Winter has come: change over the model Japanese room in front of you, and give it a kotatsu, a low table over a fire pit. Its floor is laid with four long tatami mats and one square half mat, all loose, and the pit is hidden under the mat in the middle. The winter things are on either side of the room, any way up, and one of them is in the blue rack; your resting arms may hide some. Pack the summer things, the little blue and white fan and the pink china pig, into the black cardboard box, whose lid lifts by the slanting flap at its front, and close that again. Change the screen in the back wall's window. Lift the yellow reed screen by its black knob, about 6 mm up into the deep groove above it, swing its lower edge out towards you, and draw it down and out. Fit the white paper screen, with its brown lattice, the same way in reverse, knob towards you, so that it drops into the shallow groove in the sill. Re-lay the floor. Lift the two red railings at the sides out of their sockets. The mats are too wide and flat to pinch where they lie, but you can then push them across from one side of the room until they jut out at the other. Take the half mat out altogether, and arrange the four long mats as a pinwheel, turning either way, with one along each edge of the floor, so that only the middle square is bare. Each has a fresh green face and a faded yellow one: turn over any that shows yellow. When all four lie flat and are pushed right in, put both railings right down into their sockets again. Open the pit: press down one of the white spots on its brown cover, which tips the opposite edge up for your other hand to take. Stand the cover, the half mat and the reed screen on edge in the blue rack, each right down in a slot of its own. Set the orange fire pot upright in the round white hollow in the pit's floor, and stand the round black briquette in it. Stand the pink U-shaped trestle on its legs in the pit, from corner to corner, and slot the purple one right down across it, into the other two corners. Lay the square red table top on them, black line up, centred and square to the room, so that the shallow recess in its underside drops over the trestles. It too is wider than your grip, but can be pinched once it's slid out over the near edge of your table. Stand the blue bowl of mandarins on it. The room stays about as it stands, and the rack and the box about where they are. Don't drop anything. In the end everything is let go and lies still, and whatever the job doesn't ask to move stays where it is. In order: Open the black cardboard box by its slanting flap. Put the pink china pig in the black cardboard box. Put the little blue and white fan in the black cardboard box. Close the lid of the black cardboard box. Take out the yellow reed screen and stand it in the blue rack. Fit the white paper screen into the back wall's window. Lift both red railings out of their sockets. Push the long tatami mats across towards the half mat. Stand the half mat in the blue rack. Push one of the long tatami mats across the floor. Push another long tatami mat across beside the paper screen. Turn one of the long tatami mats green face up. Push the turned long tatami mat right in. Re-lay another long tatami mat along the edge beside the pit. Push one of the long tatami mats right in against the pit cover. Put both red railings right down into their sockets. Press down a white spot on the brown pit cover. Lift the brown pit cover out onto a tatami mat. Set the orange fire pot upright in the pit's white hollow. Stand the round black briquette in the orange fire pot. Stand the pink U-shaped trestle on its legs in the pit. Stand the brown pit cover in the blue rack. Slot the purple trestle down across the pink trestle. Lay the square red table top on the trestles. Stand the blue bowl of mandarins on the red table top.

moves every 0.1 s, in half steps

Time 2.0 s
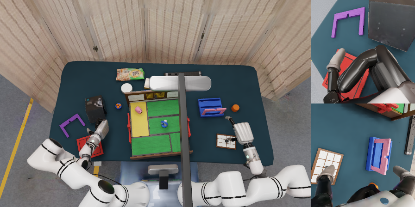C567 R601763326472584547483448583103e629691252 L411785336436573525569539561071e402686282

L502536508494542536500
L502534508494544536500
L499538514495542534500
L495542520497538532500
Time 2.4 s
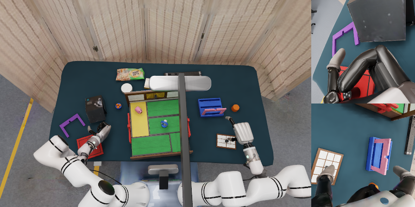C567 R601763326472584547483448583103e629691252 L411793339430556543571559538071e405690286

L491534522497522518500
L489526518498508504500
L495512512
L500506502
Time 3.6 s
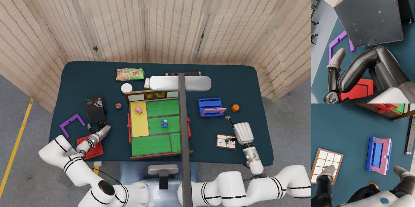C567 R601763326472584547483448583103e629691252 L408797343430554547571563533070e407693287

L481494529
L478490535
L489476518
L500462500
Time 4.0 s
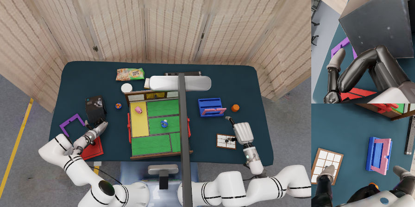C567 R601763326472584547483448583103e629691252 L404795347430553547570563533070e408692288

L502452492
L500446494
L498436498
L498428502
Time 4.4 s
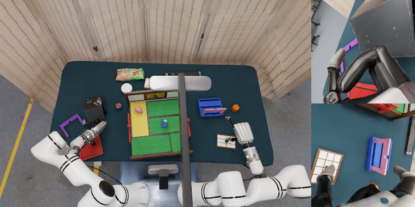C567 R601763326472584547483448583103e629691252 L405783345430554547571563533070e407680287

L496416510
L495412516
L493410526
L491412532
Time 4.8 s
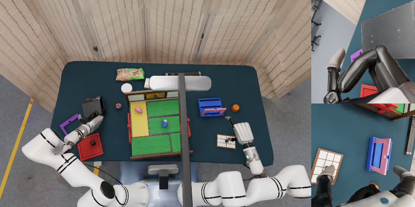C567 R601763326472584547483448583103e629691252 L403767348430555546571562533070e409665285

L488418544
L488424550
L485428559
L483434565
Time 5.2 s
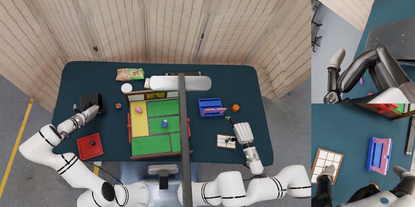C567 R601763326472584547483448583103e629691252 L400754356430555546571562533070e413656284

L483444573
L485452577
L487466577
L489476578
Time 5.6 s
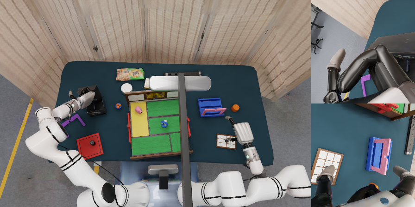C567 R601763326472584547483448583103e629691252 L396744371430554546570562534070e417656288

L493486558
L498492538
L501498516
L502500504
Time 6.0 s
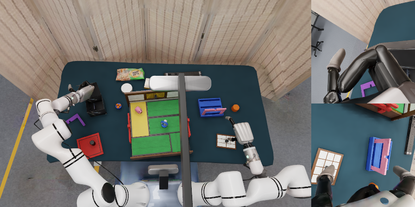C567 R601763326472584547483448583103e629691252 L394742380430553547570563533070e418661292

hold
hold
hold
L505504486500500500481
L509508474500500500481
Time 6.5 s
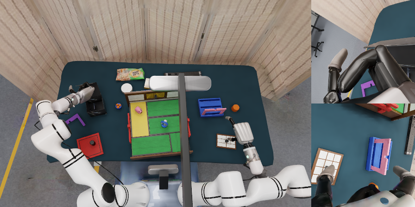C567 R601763326472584547483448583103e629691252 L395744378430553548570563533057e418660291

L526514453498496494494
L541520438498494490500
L572528453493484476500
L597530476490474464500
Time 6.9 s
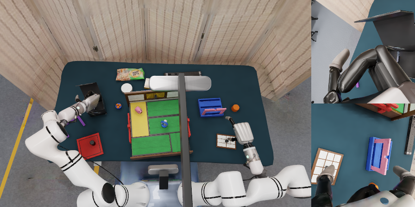C567 R601763326472584547483448583103e629691252 L405749367433563539574556536053e418655288

L617528491490476460500
L613532489488476459500
L613534487488476461500
L615534487488476459500
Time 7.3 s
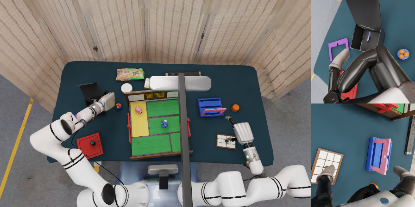C567 R601763326472584547483448583103e629691252 L428756365449583522580537547053e421655290

L615536487488476459500
L613536485486474459500
L615538483486474459500
L615536485488476459500
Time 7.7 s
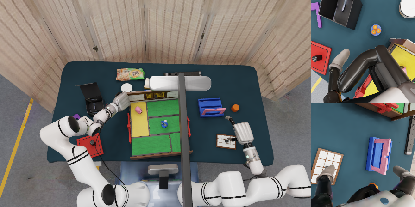C567 R601763326472584547483448583103e629691252 L450764362472596506578519560053e425660295

L617536483486476457500
L617536485486476459500
L613538485488476461500
L609542485488478461500
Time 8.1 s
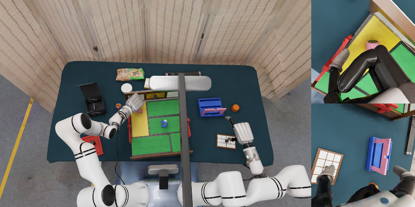C567 R601763326472584547483448583103e629691252 L473771360501600495569503572053e431669301

L562540493493488478500
L516534505498496492500
L496518506
L500504500
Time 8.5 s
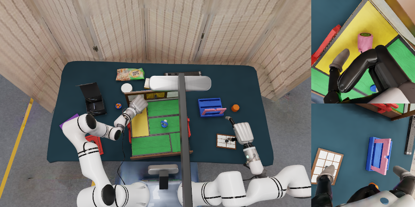C567 R601763326472584547483448583103e629691252 L477777360508599493566500575053e433676303

L504498500
hold
L500506502
L500512504
L494526506500502500500
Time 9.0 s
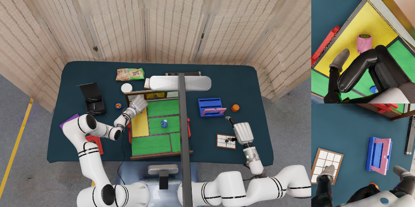C567 R601763326472584547483448583103e629691252 L477779360508599493567499575053e433678304

L492534508
L492530506
L496520502
L498510500
